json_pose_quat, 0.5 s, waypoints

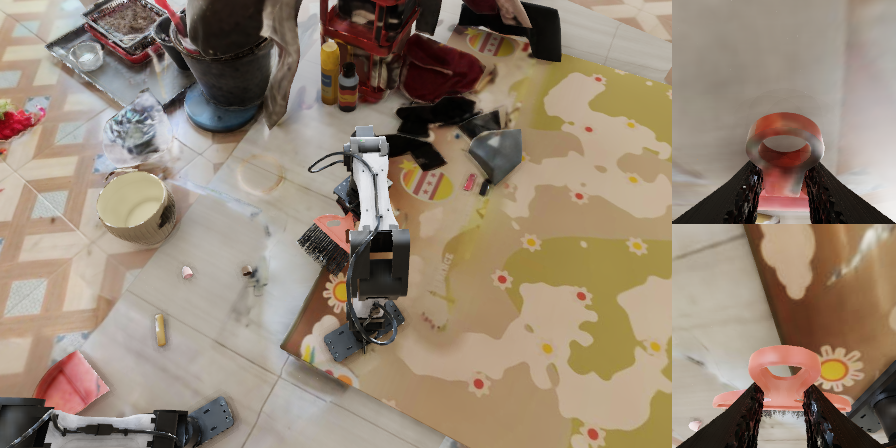R 227 -327 161, 6 10 -99, -95 -30 -9, 28. L 186 515 45, 7 -27 -96, 93 36 -3, 31. Camera -185 -43 1027, 42 -24 -88, -50 -87 0
{"right": {"position": [0.227, -0.327, 0.161], "rotation": [0.059, -0.806, 0.589, 0.003], "gripper": 0.028}, "left": {"position": [0.186, 0.515, 0.045], "rotation": [0.107, 0.559, 0.817, -0.091], "gripper": 0.031}}

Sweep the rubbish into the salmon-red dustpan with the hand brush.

{"right": {"position": [0.251, -0.219, 0.208], "rotation": [-0.028, -0.944, 0.265, -0.193], "gripper": 0.000}, "left": {"position": [0.240, 0.460, 0.072], "rotation": [0.085, 0.697, 0.706, -0.088], "gripper": 0.000}}
